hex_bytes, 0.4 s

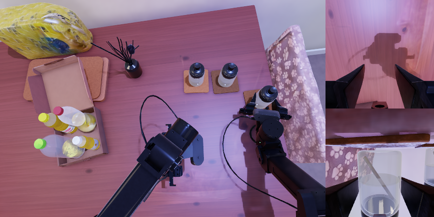R 289 790 243, 18 26 95, -98 -1 18, 62. L -51 679 28, 2 100 3, 2 3 -100, 50. Camera 851, -12 96 25, 99 12 0

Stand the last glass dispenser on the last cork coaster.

81E800804800800800C3D7F97F48068008008006FB
